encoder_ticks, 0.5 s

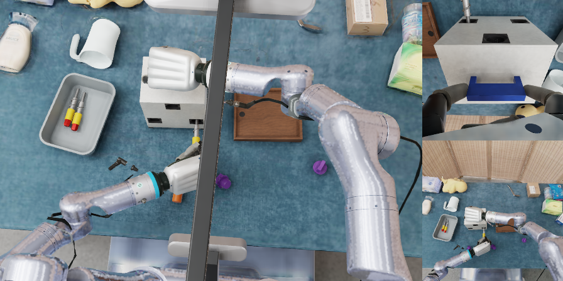R joints 94 -89 -3 -51 -110 43 10, 460 112 192, 31 2 -95, -7 100 0, 69, tips 1 91 125, -10 149 141, -17 88 82, -34 80 76, -54 84 76. L joints -1 -117 -50 -80 39 -32 194, 337 56 59, 71 4 -70, 6 -100 1, 13, tips -10 102 116, 7 115 144, 12 80 78, 30 77 73, 48 81 67. Camera 2 -10 1221, 30 3 -95, 9 -100 0
3119,1030,2013,1466,797,2543,2163,69,1,91,125,-10,149,141,-17,88,82,-34,80,76,-54,84,76,2035,718,1476,1133,2489,1681,4253,13,-10,102,116,7,115,144,12,80,78,30,77,73,48,81,67

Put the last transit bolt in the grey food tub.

3119,1030,2013,1466,797,2543,2163,23,1,90,125,-10,149,141,-17,88,82,-34,80,76,-54,84,76,2189,766,1520,1057,2437,1663,4323,0,-10,102,116,7,115,144,12,80,78,30,77,73,48,81,67
